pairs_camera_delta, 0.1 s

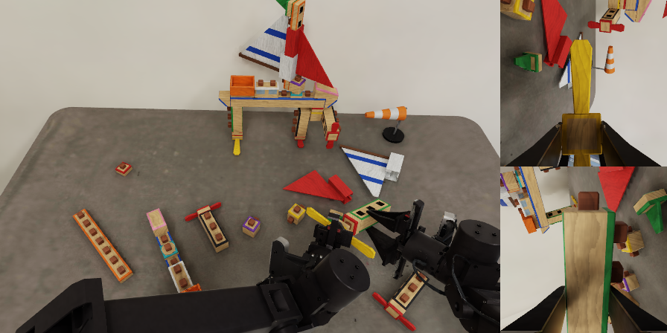R 237 107 653, -58 -38 72, -4 90 44, 32. L 159 123 614, 39 -40 83, 7 -89 -45, 31. Camera 716, 1 -65 -76

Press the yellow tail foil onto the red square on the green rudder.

R: position x=+0 y=+0 z=+0 grip=-32 | L: position x=+6 y=-2 z=+4 grip=-31
